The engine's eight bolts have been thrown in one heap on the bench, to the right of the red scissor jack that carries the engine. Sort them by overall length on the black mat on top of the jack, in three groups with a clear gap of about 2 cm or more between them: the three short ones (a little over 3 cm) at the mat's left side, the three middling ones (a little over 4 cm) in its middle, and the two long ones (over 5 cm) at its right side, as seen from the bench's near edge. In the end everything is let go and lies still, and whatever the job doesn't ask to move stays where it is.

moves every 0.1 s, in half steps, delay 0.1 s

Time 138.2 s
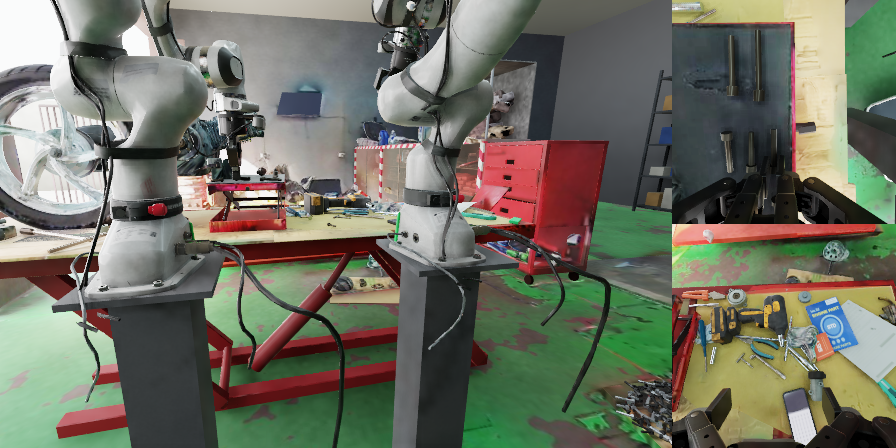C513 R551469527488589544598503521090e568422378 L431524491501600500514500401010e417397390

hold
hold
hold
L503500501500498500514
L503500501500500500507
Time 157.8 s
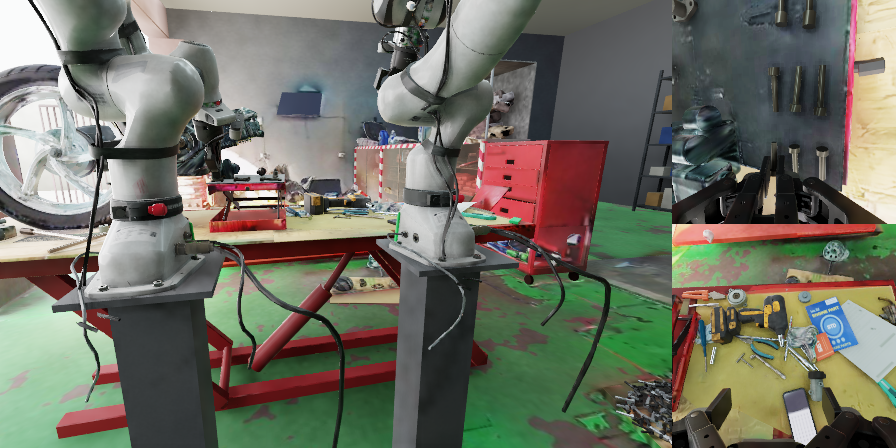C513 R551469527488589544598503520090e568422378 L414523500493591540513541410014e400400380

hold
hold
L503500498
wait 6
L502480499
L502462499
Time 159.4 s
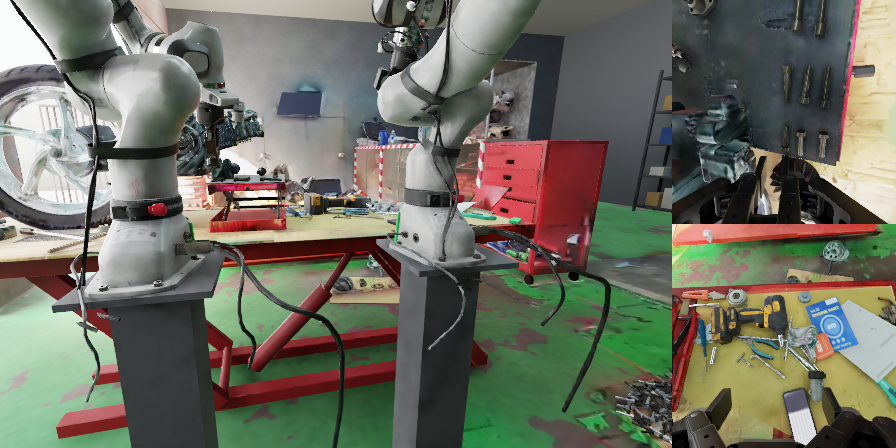C513 R551469527488589544598503520090e568422378 L413511498489595529521530407025e392405373

L553398411455488480540
L551420422460490481540
L547436434467492484531
L538460460479496487518e493498507
L530478477488500489500e495498506
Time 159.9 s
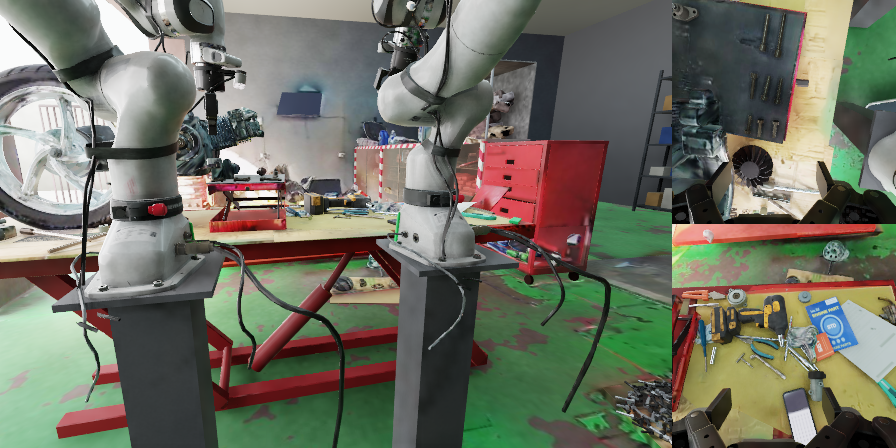C513 R551469527488589544598503520090e568422378 L418494485495600504532505405087e384409369

L527490489493500490500
L524496493495500489500
L523496494496500491500
L523496494496502491500
L517496496497502492500
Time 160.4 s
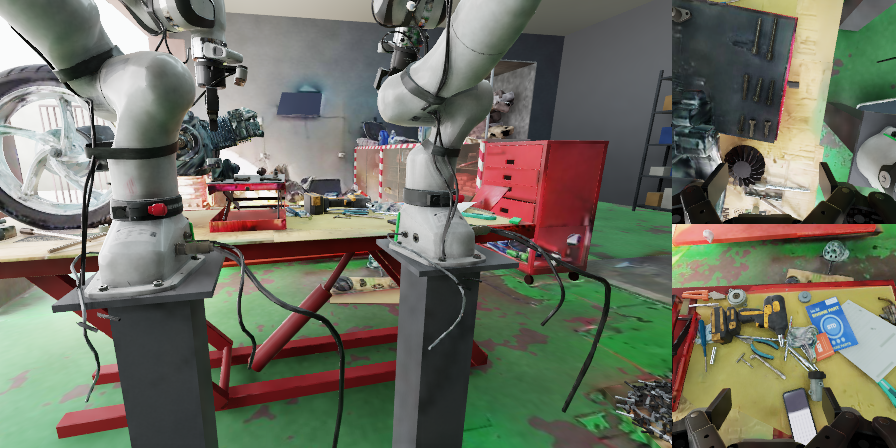C513 R551469527488589544598503520090e568422378 L420493483497600501533502406089e384409369

L512496499
L504496499
hold
hold
hold
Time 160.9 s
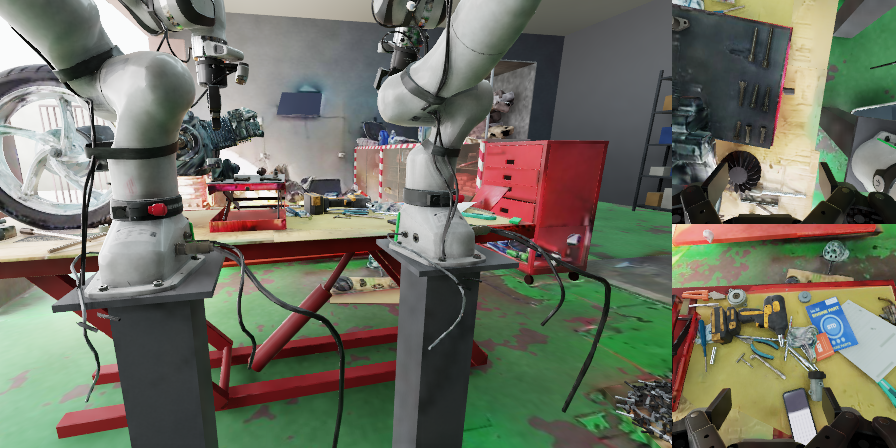C513 R551469527488589544598503520090e568422378 L422492482500600500533500405089e384409369

hold
hold
hold
hold
hold
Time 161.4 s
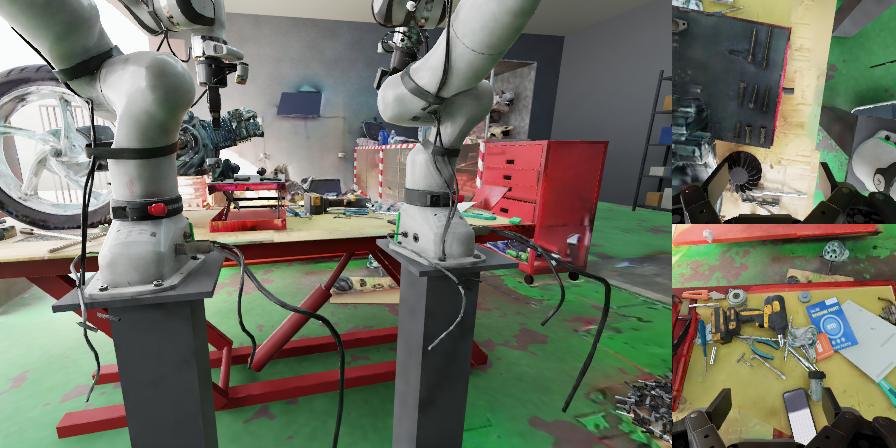C513 R551469527488589544598503520090e568422378 L422492482500600500532500405089e384409369

hold
hold
hold
hold
hold
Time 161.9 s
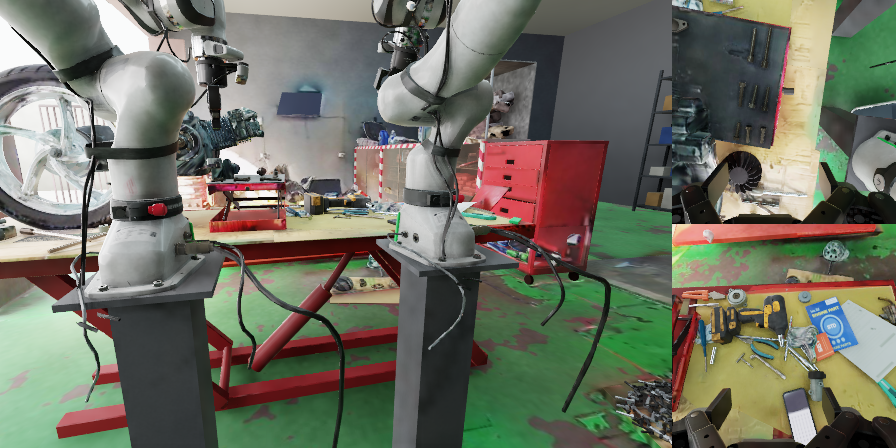C513 R551469527488589544598503520090e568422378 L422492482500600500532500405089e384409369

hold
hold
hold
hold
hold
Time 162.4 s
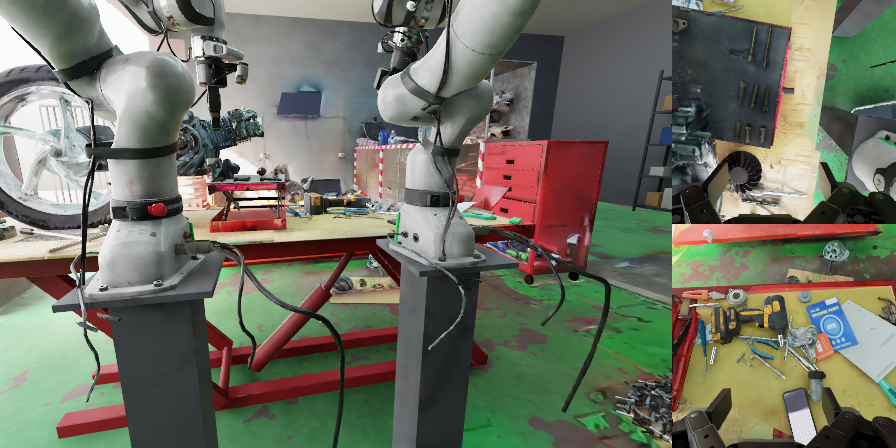C513 R551469527488589544598503520090e568422378 L422492482500600500532500405089e384409369

done
